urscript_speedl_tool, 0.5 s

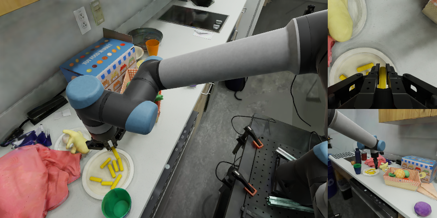R -182 555 291, -4 100 7, 84 0 55, 11. Camera 631, 0 77 63, 100 0 0

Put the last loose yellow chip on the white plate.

speedl(in_tool([-0.026, -0.121, 0.049, 0.03, 0.00, -0.45]), a=5)
rq_move(255)
